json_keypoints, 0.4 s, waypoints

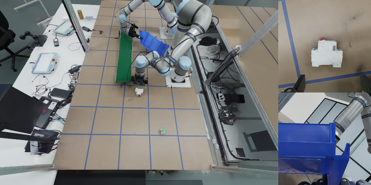R 385 -14 177, -74 67 9, 55 52 65, 14. L 405 543 115, 0 0 -100, 99 -15 0, 88. Camera 437 1127 1035, -3 -48 -88, -100 -1 4
{"right": {"points": [473.4, -93.6, 165.9, 375.3, -22.4, 166.0, 394.2, -4.7, 188.4]}, "left": {"points": [404.6, 543.3, 235.4, 458.2, 535.3, 115.5, 351.0, 551.3, 115.4]}}

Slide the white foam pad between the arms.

{"right": {"points": [476.9, -89.9, 161.8, 382.8, -14.8, 166.5, 394.3, -4.0, 179.1]}, "left": {"points": [404.7, 543.4, 235.4, 458.2, 535.2, 115.4, 350.9, 551.3, 115.5]}}
